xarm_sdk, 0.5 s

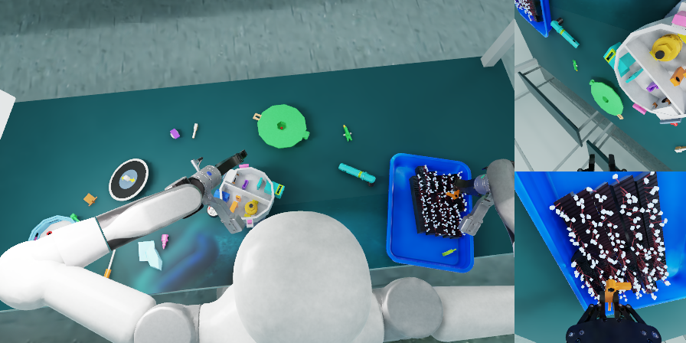R 338 -600 93, 23 0 -97, 46 88 11, 11. L 446 76 255, 61 -51 -60, -2 75 -66, 21. Camera 8 51 1260, 36 -2 -93, -9 -100 -1
right.set_servo_cartesian([337.7, -599.9, 93.1, 173.8, 11.5, 151.2])
right.set_gripper_position(136)
left.set_servo_cartesian([446.2, 75.9, 254.8, -132.3, 26.9, -152.3])
left.set_gripper_position(252)

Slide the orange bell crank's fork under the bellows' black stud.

right.set_servo_cartesian([354.4, -541.4, 106.7, 170.7, 8.8, 148.2])
right.set_gripper_position(0)
left.set_servo_cartesian([460.1, 37.8, 264.6, -127.8, 28.3, -150.8])
left.set_gripper_position(246)
